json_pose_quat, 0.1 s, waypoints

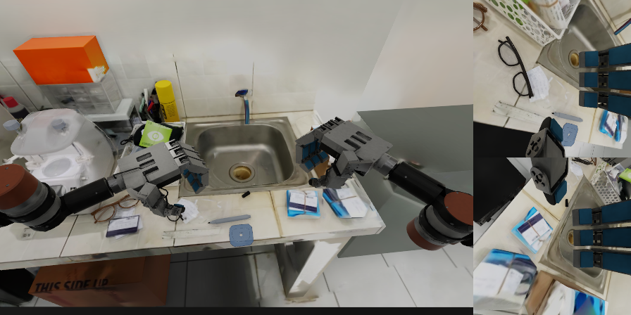R 510 -189 158, 1 19 -98, -99 -10 -3, 22, tips -99 -67 135, -92 -100 129, -68 -118 126, -41 -131 121. L 471 137 110, 9 -11 -99, 88 -45 13, 43, tips -102 63 137, -102 120 137, -75 135 135, -46 147 129. Base. Head 0 46. Camera 129 0 613, 70 0 -72, 0 -100 0
{"right": {"position": [0.510, -0.189, 0.158], "rotation": [0.072, -0.740, 0.666, 0.060], "gripper": 0.022, "thumb": [-0.099, -0.067, 0.135], "index": [-0.092, -0.100, 0.129], "middle": [-0.068, -0.118, 0.126], "ring": [-0.041, -0.131, 0.121]}, "left": {"position": [0.471, 0.137, 0.110], "rotation": [0.071, 0.852, 0.518, 0.008], "gripper": 0.043, "thumb": [-0.102, 0.063, 0.137], "index": [-0.102, 0.120, 0.137], "middle": [-0.075, 0.135, 0.135], "ring": [-0.046, 0.147, 0.129]}, "base": [0.000, 0.000, 0.000], "head": [0.000, 0.797]}

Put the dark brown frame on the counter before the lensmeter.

{"right": {"position": [0.510, -0.189, 0.159], "rotation": [0.075, -0.738, 0.668, 0.062], "gripper": 0.024, "thumb": [-0.099, -0.068, 0.134], "index": [-0.092, -0.100, 0.128], "middle": [-0.067, -0.117, 0.126], "ring": [-0.040, -0.131, 0.120]}, "left": {"position": [0.448, 0.172, 0.076], "rotation": [0.056, 0.889, 0.455, 0.016], "gripper": 0.045, "thumb": [-0.102, 0.064, 0.137], "index": [-0.101, 0.119, 0.137], "middle": [-0.074, 0.133, 0.135], "ring": [-0.045, 0.145, 0.129]}, "base": [0.000, 0.000, 0.001], "head": [0.000, 0.794]}
